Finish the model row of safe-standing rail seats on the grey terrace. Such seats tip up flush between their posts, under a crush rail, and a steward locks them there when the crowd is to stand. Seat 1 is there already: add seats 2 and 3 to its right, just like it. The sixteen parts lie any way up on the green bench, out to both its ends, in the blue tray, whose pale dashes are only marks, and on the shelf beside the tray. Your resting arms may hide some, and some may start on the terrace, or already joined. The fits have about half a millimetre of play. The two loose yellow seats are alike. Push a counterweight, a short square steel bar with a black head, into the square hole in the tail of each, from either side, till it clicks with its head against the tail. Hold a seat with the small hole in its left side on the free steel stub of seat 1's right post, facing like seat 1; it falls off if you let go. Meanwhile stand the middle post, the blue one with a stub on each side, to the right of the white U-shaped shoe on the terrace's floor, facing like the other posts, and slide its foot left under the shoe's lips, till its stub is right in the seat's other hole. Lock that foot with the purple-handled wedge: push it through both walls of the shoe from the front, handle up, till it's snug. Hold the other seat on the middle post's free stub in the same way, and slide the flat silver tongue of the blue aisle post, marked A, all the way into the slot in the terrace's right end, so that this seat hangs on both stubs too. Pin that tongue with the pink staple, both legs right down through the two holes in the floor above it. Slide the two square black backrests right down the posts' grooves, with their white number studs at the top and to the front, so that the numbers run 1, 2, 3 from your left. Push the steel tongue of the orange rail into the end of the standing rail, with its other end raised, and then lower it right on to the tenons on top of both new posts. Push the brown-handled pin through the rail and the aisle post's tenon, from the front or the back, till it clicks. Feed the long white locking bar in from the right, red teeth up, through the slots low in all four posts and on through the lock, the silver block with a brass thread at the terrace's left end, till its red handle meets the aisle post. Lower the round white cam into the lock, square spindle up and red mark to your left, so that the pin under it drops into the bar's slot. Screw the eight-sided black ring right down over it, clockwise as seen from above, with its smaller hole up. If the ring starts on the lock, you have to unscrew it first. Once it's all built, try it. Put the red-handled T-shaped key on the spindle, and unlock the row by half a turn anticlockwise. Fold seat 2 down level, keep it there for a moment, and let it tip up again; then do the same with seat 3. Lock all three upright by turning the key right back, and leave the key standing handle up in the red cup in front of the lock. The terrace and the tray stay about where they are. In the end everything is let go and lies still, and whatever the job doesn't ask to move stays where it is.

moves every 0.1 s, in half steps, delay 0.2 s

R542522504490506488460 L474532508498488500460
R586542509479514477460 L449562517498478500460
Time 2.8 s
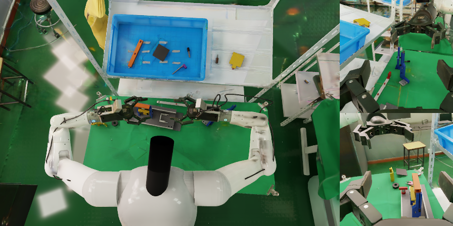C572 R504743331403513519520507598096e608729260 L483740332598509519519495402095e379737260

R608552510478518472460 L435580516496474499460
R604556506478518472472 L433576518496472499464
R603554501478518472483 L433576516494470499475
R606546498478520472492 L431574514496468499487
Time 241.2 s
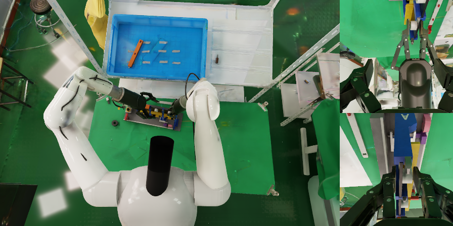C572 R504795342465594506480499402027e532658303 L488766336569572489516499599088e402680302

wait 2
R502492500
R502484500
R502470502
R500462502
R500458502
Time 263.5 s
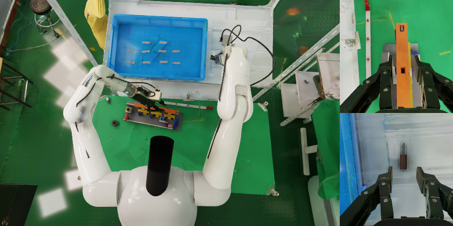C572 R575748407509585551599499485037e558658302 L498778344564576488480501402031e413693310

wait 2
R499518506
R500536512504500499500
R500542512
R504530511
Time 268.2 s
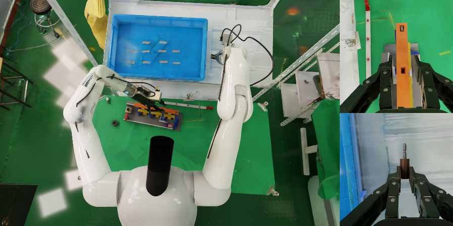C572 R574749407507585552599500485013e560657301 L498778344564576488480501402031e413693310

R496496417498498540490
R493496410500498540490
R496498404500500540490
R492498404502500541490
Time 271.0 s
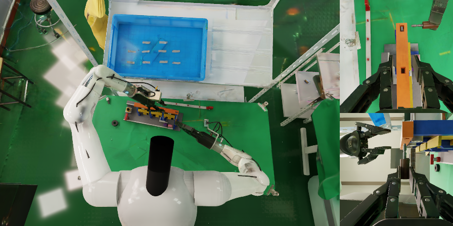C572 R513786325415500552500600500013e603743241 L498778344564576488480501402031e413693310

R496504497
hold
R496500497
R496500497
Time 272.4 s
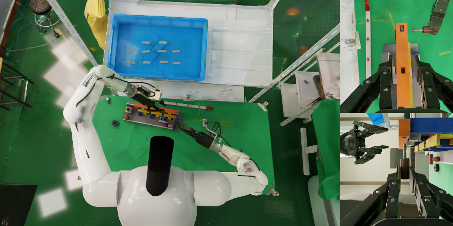C572 R511786325415499553500600501013e602744241 L498778344564576488480501402031e413693310

R505500505500506500490
R504500503
R504500503
R504500503
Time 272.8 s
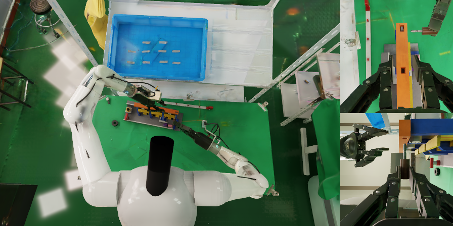C572 R510787326417499556499600500013e602744238 L498778344564576488480501402031e413693310

R506500503
R504500501
hold
hold
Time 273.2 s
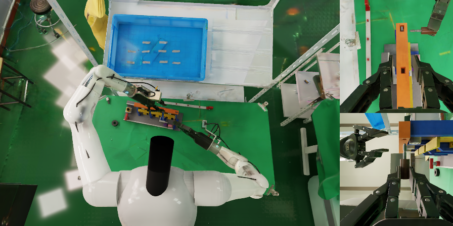C572 R511787326418499557500600501013e602744238 L498778344564576488480501402031e413693310

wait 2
R502500502
R503500505
R501500506
R499500504
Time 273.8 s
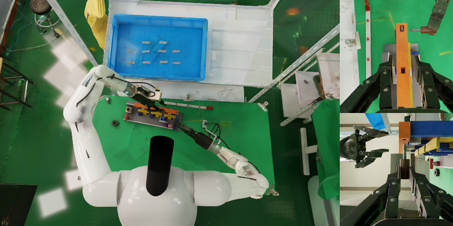C572 R511787326418499557500600501013e602744238 L498778344564576488480501402031e413693310

R499502506
R501502508
R500500510
R500502512
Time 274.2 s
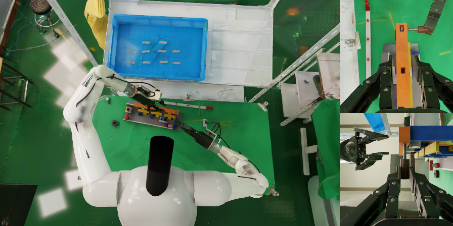C572 R512787328418499557500600501013e602744239 L498778344564576488480501402031e413693310

R500502512
R500502512
R500500510
R500500510
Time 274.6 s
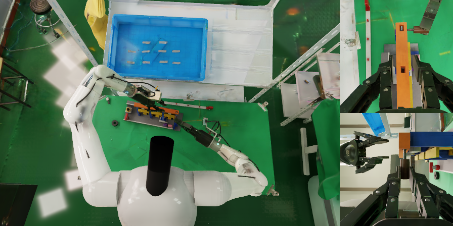C572 R512787330418499557500600501013e601745241 L498778344564576488480501402031e413693310

R502500512
R502500514
R502502514
R502502512
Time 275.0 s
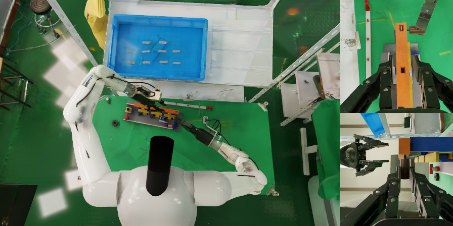C572 R512787332418499557500600500013e601745243 L498778344564576488480501402031e413693310

R499500508
R499500504
R501500504
R501500504
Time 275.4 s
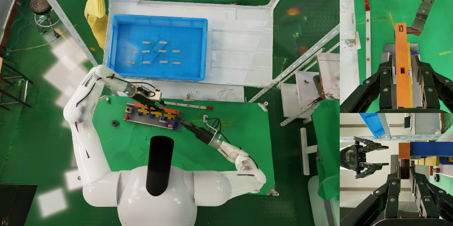C572 R512787333417499556500600501013e601746244 L498778344564576488480501402031e413693310

R501500504
R501500504
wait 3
R502500502500502500514
R502500502500502500510
R502500502500500500507
R497502493
R497502495
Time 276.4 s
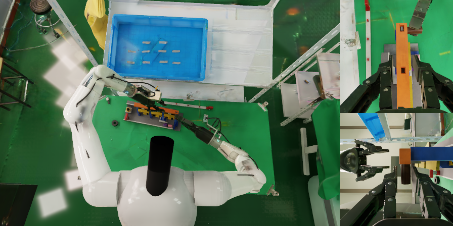C572 R513786334418499557500600501022e601746244 L498778344564576488480501402031e413693310

R497502495
R503502492
R512500490
R520502485
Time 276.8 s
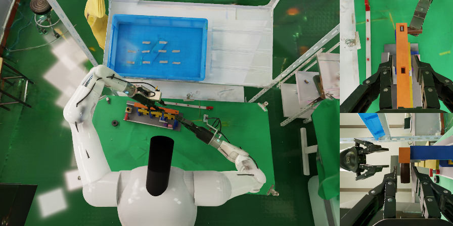C572 R513786334418499557499600501022e601746244 L498778344564576488480501402031e413693310

R525502483
R522502487
R515500494
R513498496
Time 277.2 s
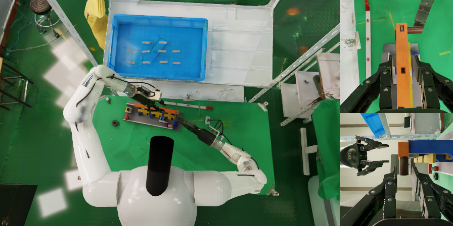C572 R516787331417499556499600500022e601745243 L498778344564576488480501402031e413693310

R515498494
R517500494
R515500494
R515500494
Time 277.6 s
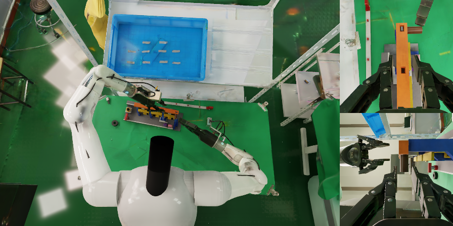C572 R519787329417499556500600501022e601745243 L498778344564576488480501402031e413693310

R513500496
R506500499
hold
hold
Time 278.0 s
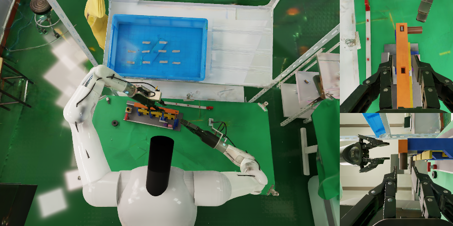C572 R520787328417499556500600501022e602745242 L498778344564576488480501402031e413693310

hold
R504500501
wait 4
R513510508509492481515
R524522516518482462515
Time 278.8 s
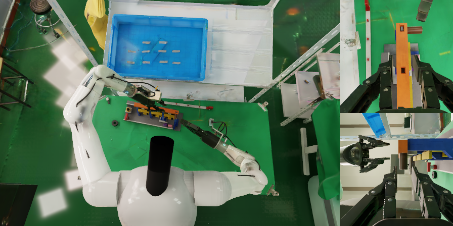C572 R521787328417499556500600501022e602744243 L498778344564576488480501402031e413693310

R533526525521478455511
R532530519521476455500
R534530519523476457500
R535530519523476457500
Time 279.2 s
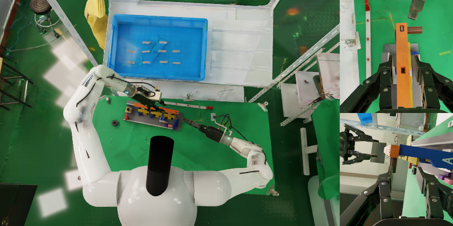C572 R526792332412517545527595516037e606736252 L498778344564576488480501402031e413693310

R535528519523476457500
R541530520523476455500
R541530520523474457500
R543530523521474457500
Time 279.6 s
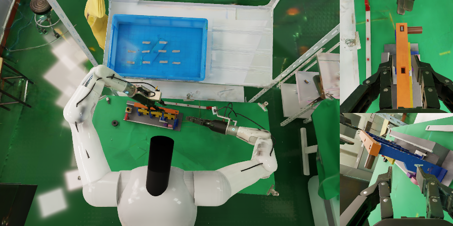C572 R534798336414538535550578537037e608728261 L498778344564576488480501402031e413693310

R543530525521472457500
R547530525523472457500
R546530527520472459500
R547530525518470458500
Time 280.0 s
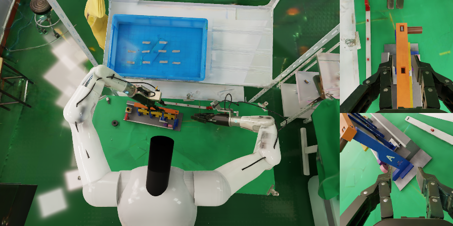C572 R542803340422556527560557556037e608721269 L498778344564576488480501402031e413693310

R546526529518470458500
R548528529518468458500
R550526532516468460500
R552524534516468460500
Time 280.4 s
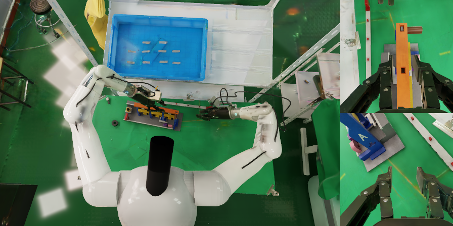C572 R554810346439576520558526577037e606714277 L498778344564576488480501402031e413693310

R553522536516468460500
R553522536514466460500
R553520538512466459500
R553518538512466459500
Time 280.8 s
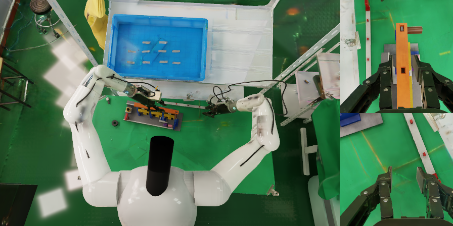C572 R565815352458589517542502591037e603709284 L498778344564576488480501402031e413693310

R547516535512470463500
R540512530509474469500
R529508523505480479500
R519504519504486484500
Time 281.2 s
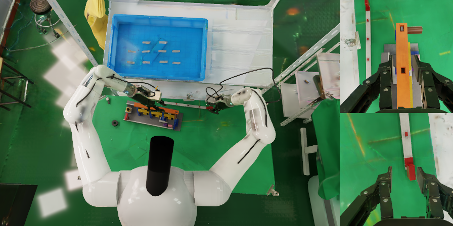C572 R574818358477596517523488597037e599706290 L498778344564576488480501402031e413693310

R511502510501494492500
R501500504
hold
hold
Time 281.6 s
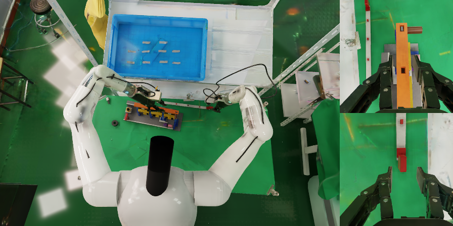C572 R578819361484597517514485598037e596706292 L498778344564576488480501402031e413693310

hold
R496518501502500498500
R493536503504500499500
R500544500
R504536501
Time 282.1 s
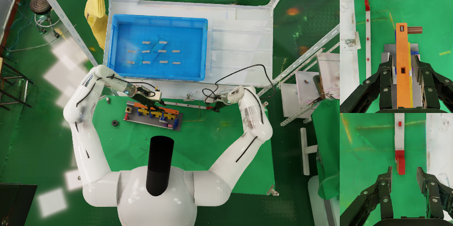C572 R576822362484597519514483598037e596707292 L498778344564576488480501402031e413693310

R497528504
R497516504
R497514504
R497514504
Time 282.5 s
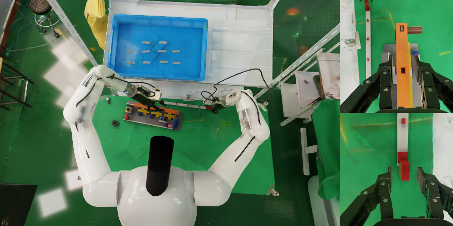C572 R576828362485597519514483598037e595710292 L498778344564576488480501402031e413693310

R496516501
R498516502
R498516502
R497516504
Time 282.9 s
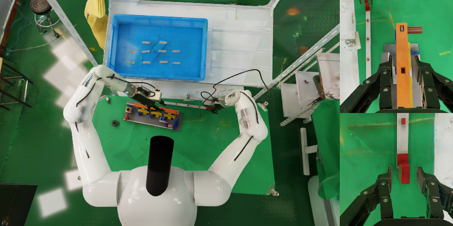C572 R576831362485597519514483598037e594712293 L498778344564576488480501402031e413693310

R497510504
R498504500
hold
hold
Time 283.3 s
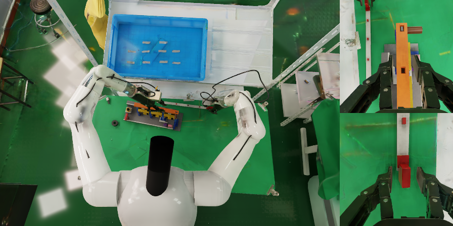C572 R576833363485597519514483598037e593713293 L498778344564576488480501402031e413693310

hold
hold
R502500500502500500462
R502500500502500500462
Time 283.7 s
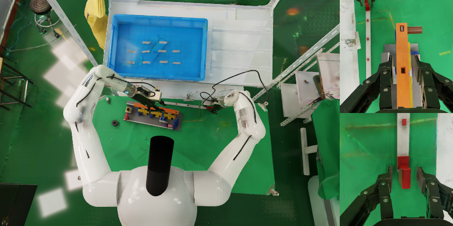C572 R576833363485597519514483598037e593713293 L498778344564576488480501402031e413693310

R502500498500500500475
R500502498500500500489
R500502500500500500489
R498500500500500500489
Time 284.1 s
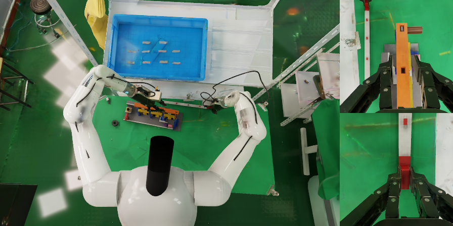C572 R576833363485597520514482597012e594713293 L498778344564576488480501402031e413693310

hold
hold
R500494498
R500488498
R502472500
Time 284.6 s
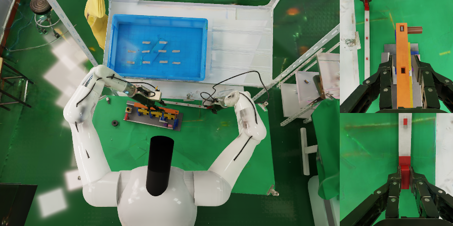C572 R576833363485597520514482597012e594713293 L498778344564576488480501402031e413693310

R503456505
R503450505
R503452505
R504472503
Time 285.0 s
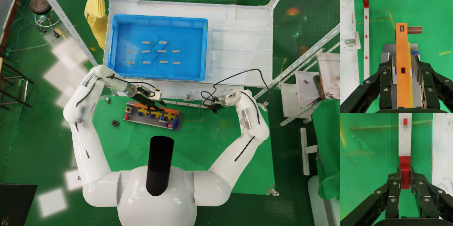C572 R576826362484597520514483597012e596710292 L498778344564576488480501402031e413693310

R504490503
hold
hold
hold
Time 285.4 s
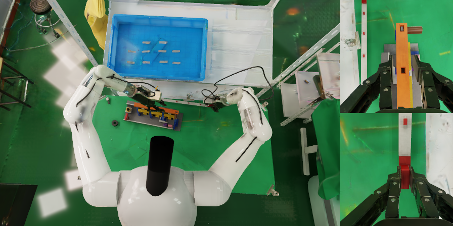C572 R576822363485597520514482597012e597707291 L498778344564576488480501402031e412694309

R529500482496502497490 L494500483498500484500
R558502464492502497490 L489500466497500467500
R574504454492504499490 L479504452495496463500
R567504456492506499490 L484498445496494461500
R568506454492508499490 L484498443496492461500
R567504456494508499490 L483504441495490463500
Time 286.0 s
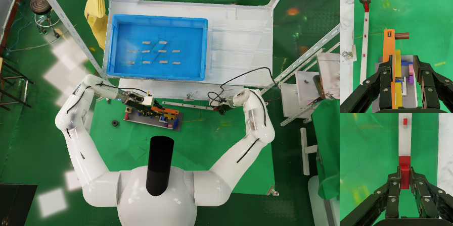C572 R589823354487598515515487598012e599706289 L496778334581558487481505402031e397707300

R572502454494508499490 L484510445499486464500
R569500458496508499490 L485518449499480465500
R566498453496510499490 L486536461499474469500
R562496449494508501490 L486550472500470474500
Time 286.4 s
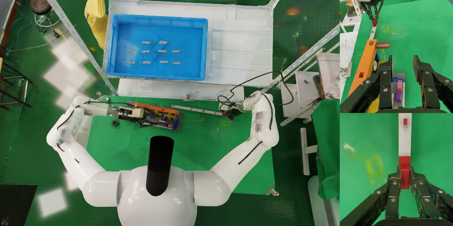C572 R603823345489599511520491598012e603706285 L493780323594534495491509401031e385722284

R544496438491502505490 L487568482499466482500
R523496429491498507490 L489578490498464486500
R508498436493496507490 L492584497500462490500
R504498444493496505490 L498588498499460492500
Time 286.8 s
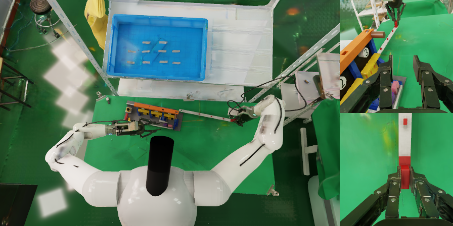C572 R613823335488599507521496598012e605705282 L491790319597521514512511401031e380735267

R496498461 L505582497497460493500
R495500469 L505580497495460493500
R496500475 L505564497497466495500
R497500479 L505554493496470497500
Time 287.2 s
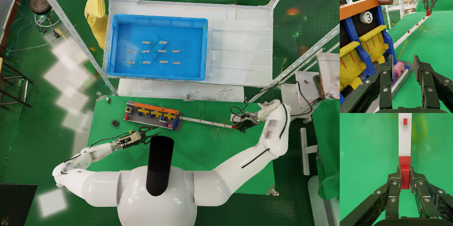C572 R613823324485599503519500598012e609705276 L490809319589515544542512410031e385749248

R498500486 L502534498496478497500
R500502490 L503524496496484497500
R499502496 L500512502500492500500
L502506498
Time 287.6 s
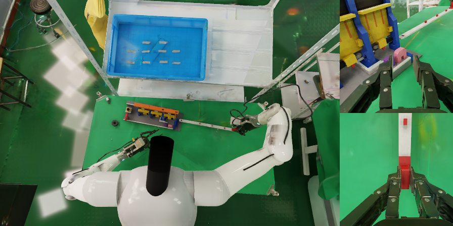C572 R613822320485599503519500598012e612704271 L491816318581515556555510417031e391756238

hold
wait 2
R494500499
R490500497
R488500496498502500490
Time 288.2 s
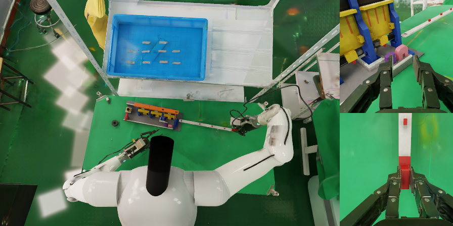C572 R612823320485599503519500598012e612704270 L491818318580516558557510418031e392757236

R490500497
R490500500
R490500502
hold
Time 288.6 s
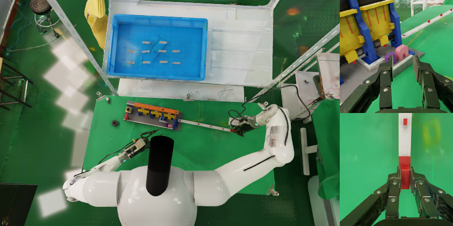C572 R609823319484599502520501598012e612704270 L491817318580516558557510418031e392757236

hold
hold
hold
hold
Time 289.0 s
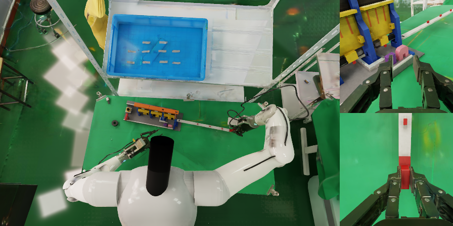C572 R609823320485599502520501598012e612704270 L491817318580516558557510418031e392757236

hold
R500498502
R499498504
R497500504
R496500501
R492500501
R488500502
R487500504
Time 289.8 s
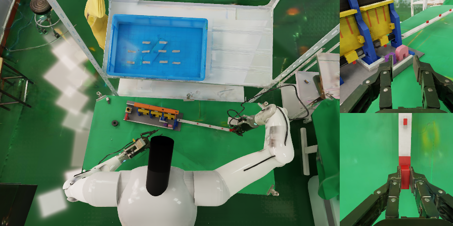C572 R608823320485599502520501598012e612703270 L491817318580516558557510418031e392757236

R487498504
R491498503
R490498502
R485500504
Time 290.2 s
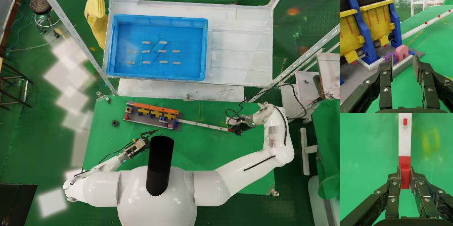C572 R606823320485599502520501598012e612703270 L491817318580516558557510418031e392757236

R483500506
R485500506
R485500506
R489500504
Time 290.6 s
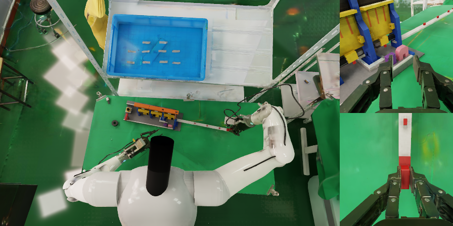C572 R604823321485599502521501598012e612703270 L491817318580516558557510418031e392757236

R487498504
R485498504
R485500506
R485500506
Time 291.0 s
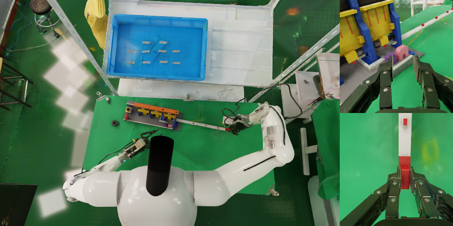C572 R601822321485599502521501598012e612703270 L491817318580516558557510418031e392757236

R483500506
R487500504
R489500504
R487500504
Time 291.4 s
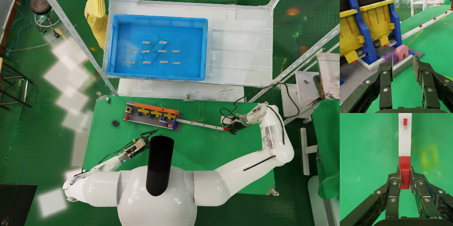C572 R599823322485599502521501598012e612703270 L491817318580516558557510418031e392757236

R483500506
R483500506
R483500506
R489498504
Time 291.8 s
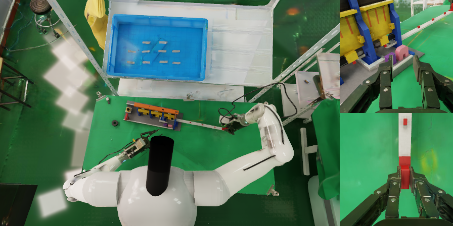C572 R596823322485599502521501598012e612703271 L491817318580516558557510418031e392757236

R489498504
R485500504
R483500506
R483500506
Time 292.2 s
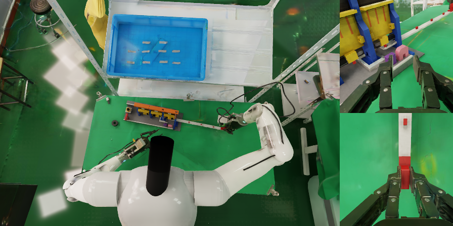C572 R594822323485599502521501598012e612703271 L491817318580516558557510418031e392757236

R483500504
R489500504
R489500504
R487500504
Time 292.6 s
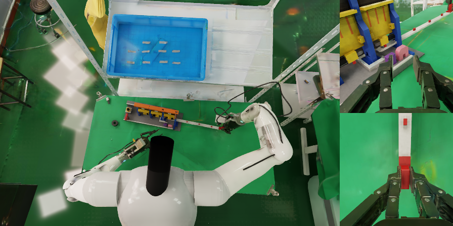C572 R591823323485599502521501598012e611703272 L491817318580516558557510418031e392757236

R483500504
R483500506
R483498506
R489498504
